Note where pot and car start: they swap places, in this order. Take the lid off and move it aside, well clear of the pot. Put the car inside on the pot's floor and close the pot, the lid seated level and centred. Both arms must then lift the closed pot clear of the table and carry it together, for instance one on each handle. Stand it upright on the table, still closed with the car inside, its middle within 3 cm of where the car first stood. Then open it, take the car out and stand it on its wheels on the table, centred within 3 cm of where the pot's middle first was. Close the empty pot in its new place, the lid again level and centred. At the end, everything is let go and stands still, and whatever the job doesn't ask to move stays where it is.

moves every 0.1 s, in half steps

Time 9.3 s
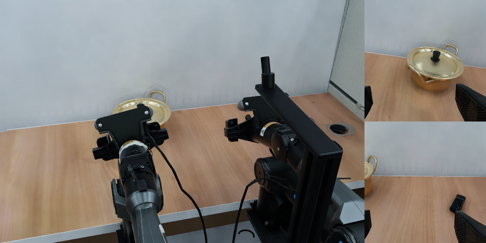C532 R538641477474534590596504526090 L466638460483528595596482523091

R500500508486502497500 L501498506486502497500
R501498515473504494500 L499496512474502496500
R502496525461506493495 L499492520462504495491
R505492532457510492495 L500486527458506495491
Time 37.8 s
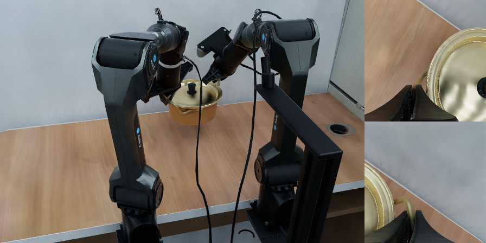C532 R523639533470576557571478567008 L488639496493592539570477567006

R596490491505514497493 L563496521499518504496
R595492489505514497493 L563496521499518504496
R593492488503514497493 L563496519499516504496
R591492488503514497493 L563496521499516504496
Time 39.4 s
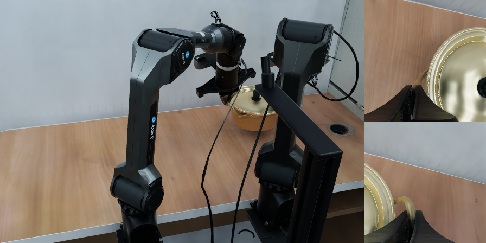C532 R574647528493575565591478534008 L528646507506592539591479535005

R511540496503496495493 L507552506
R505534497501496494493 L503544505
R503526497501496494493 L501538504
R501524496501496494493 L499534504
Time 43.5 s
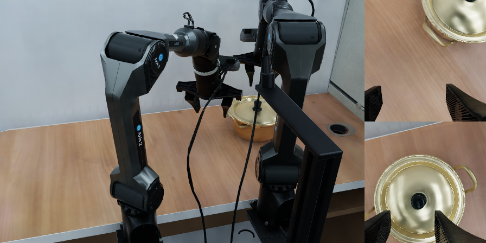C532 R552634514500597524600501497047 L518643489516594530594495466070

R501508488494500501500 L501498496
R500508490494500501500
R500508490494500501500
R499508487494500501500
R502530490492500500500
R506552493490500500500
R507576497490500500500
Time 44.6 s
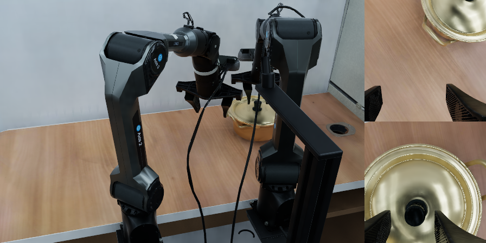C532 R552649515500598520600501497047 L518643489516594530594495465070

R507552504
R506532499496502499491
R505520495496500499491
R506512491496500499482
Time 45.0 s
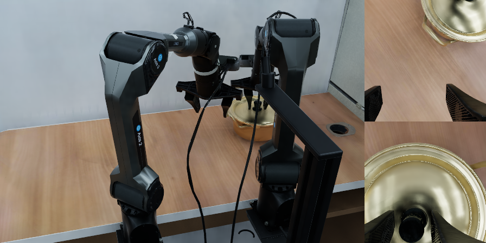C532 R553654517500598520600501496037 L518643489516594530594495465070

R506510491496500499482
R504510491496500499482
R504510491496500499484
R504510491496500499485
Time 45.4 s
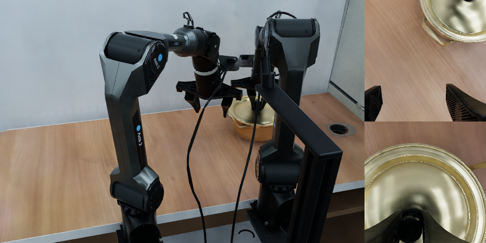C532 R553654517500598520600500496023 L518643489516594530594495465070

R504510491496500499491
R504510491496500499491
R504484491496500499491
R504458491
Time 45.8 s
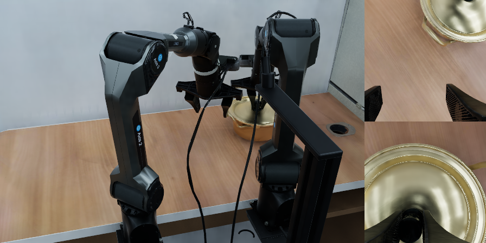C532 R553654517500598520600500496023 L518643489516594530594495465070

R509434490
R510410490
R529414480502508500490
R548426470502512500490
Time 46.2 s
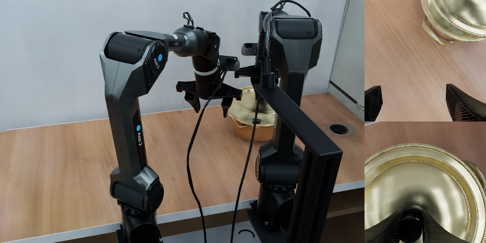C532 R556644515501598518600500493023 L518643489516594530594495465070

R563452459502518500490
R570470454502520500490
R570482452502522500490 L519500515
R571490449500522502490 L536502529500498498500
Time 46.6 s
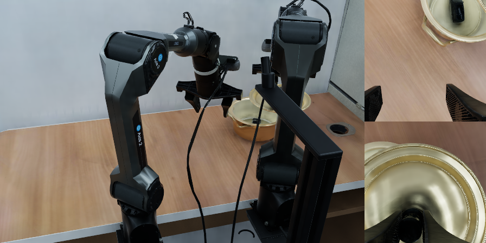C532 R568640509504598518598500481023 L519642489516594530594495465070

R571490449500524502490 L556502544500496498500
R571490451500524502490 L567504550
R569490450502522502490 L568504552500494500500
R569490450502522502490 L568506554500494500500
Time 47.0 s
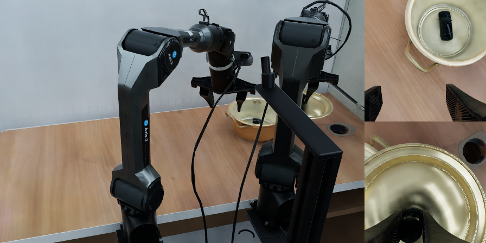C532 R579640502507598517595499468023 L528643495517594530594493467070

R567490450502522502490 L566506554500494502500
R566490454502522502490 L566506554500494502500
R566492454502522500490 L566508552500494502500
R564492455502522500490 L563508549500494502500
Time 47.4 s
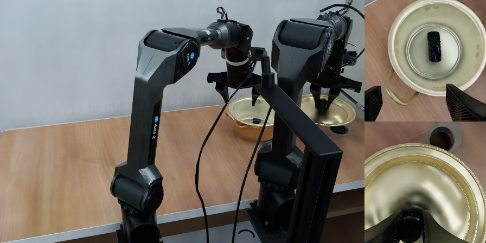C532 R593641493509598515589499454023 L540644505516594530595493470070

R542490469503516503490 L545506535
R534490475504512501490 L538506529
R532490478504510501490 L535506528500496502500
R533490481504510501490 L535506528
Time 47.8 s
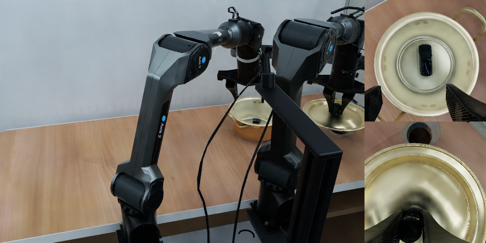C532 R600641488511598514584499446023 L546644510516594530595493471070

R530490484504510501490 L531506526
R518490494504506501490 L519506517
R515490497504504501490 L515506514
R515492499504504501490 L515504514500496500500
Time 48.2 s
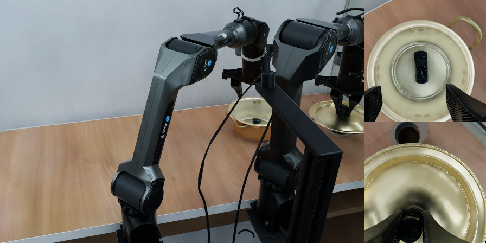C532 R604641485511598514582499443023 L549645512516594529596493472070

R517492498 L517504514
R517492498504504501490 L517504514
R517490498504504501490 L518504512
R516490500504504501490 L518506512
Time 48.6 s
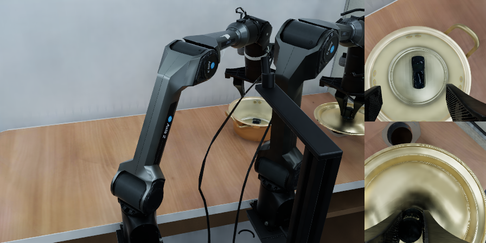C532 R606641484512598514580499441023 L551645514516594529596493473070

R512490503 L514504509
R505492503 L509506506
R501492504 L505504503
R501492506 L505504503
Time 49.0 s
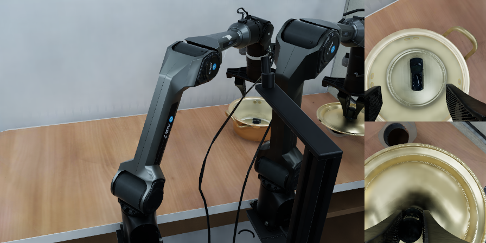C532 R607641483512598514580499439023 L552645515515594529596493473070

R499492506 L505504503
R499492506 L505504503
R499492506 L505504503
R501492506 L505504503
R499492506 L503504503
R501492506
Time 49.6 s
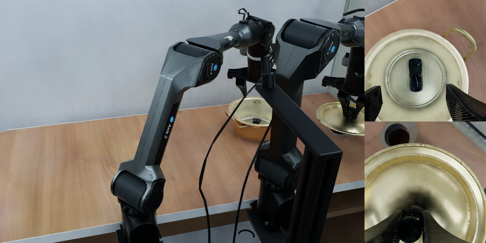C532 R607641484512598514580499440023 L553645515515594529596493473070

R501492504
R501492504
R499494504
R499494504
R499494504
R499494504
R499494504
R499494504
R500494502
hold
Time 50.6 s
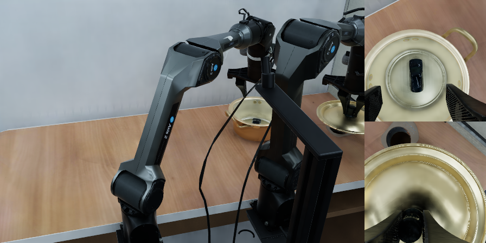C532 R608640484512598516580500440023 L553645515515594530596493473070

hold
hold
hold
L503524503497500503495
L505548507494498507495
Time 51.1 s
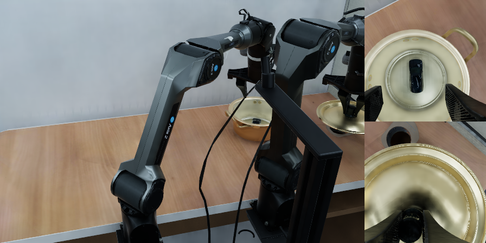C532 R607640484511598515580500440023 L553647516514595529596494473067

L504572509490498510490
L504584509488498509492
L502586509488498509492
L502584509488498509495
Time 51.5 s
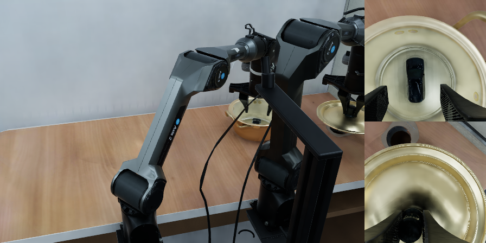C532 R607640484511598515580500440023 L554661517508597523597498474056

L500576508488498509500
L498572508490498510500
L497556505492498506500
L495542505
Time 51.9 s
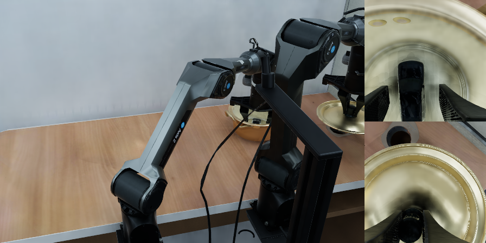C532 R607640484511598515580500440023 L554673517503598517597501474055

L497522505500498500491
L497508505502498498491
L497506505500498498482
L495504503500500500482
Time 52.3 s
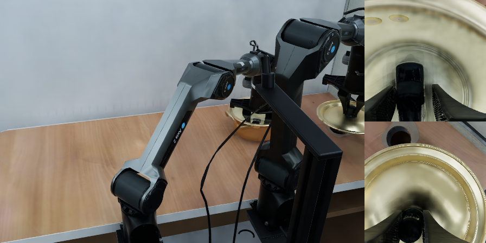C532 R607640484511598515580500440023 L555674517504598517597501475036

L495504503500500500482
L495504503500500500482
L495504503500500500482
L495506503500500500483
